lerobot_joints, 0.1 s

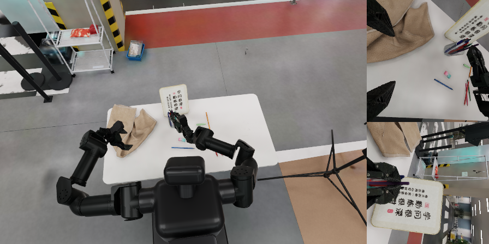R joints -45 -27 70 -90 -56 8 -35, 613 32 155, 88 37 -31, 39 -92 1, 6. L joints -18 71 -18 -109 25 37 -61, 445 312 169, 22 -53 -82, -93 -38 0, 95. Camera -156 10 1437, 48 -3 -88, -11 -99 -2
{"right_j1.pos": -45.4, "right_j2.pos": -26.5, "right_j3.pos": 70.0, "right_j4.pos": -90.3, "right_j5.pos": -55.9, "right_j6.pos": 8.3, "right_j7.pos": -34.8, "right_grip.pos": 6, "left_j1.pos": -18.4, "left_j2.pos": 70.7, "left_j3.pos": -18.0, "left_j4.pos": -108.9, "left_j5.pos": 24.8, "left_j6.pos": 37.0, "left_j7.pos": -60.6, "left_grip.pos": 100}

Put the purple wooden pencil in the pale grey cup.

{"right_j1.pos": -45.8, "right_j2.pos": -26.5, "right_j3.pos": 69.8, "right_j4.pos": -90.1, "right_j5.pos": -56.3, "right_j6.pos": 8.8, "right_j7.pos": -34.6, "right_grip.pos": 1, "left_j1.pos": -18.4, "left_j2.pos": 70.7, "left_j3.pos": -18.0, "left_j4.pos": -108.9, "left_j5.pos": 24.8, "left_j6.pos": 37.0, "left_j7.pos": -60.6, "left_grip.pos": 100}
